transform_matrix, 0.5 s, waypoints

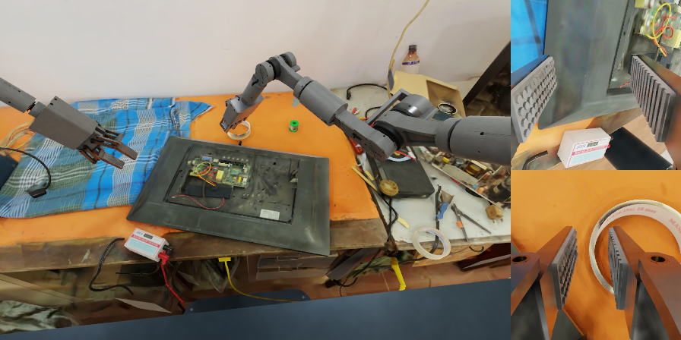R 700 18 48, 41 30 -86, 58 -81 0, 21. L 511 298 129, -6 -59 -81, -3 -81 59, 51. Base. Head -6 53. Camera 61 -5 634, 60 -6 -80, -10 -100 1
right matrix: 0.703 0.581 0.410 0.700 0.500 -0.814 0.297 0.018 0.506 -0.003 -0.863 0.048; gripper: 0.021
left matrix: 0.998 -0.027 -0.062 0.511 -0.059 -0.806 -0.589 0.298 -0.034 0.591 -0.806 0.129; gripper: 0.051
base: 0.000 0.000 0.000
head: -0.099 0.920

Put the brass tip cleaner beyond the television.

right matrix: 0.700 0.582 0.413 0.701 0.500 -0.813 0.298 0.019 0.510 -0.002 -0.860 0.069; gripper: 0.023
left matrix: 0.998 -0.028 -0.061 0.511 -0.059 -0.805 -0.590 0.297 -0.033 0.592 -0.805 0.129; gripper: 0.054
head: -0.099 0.918
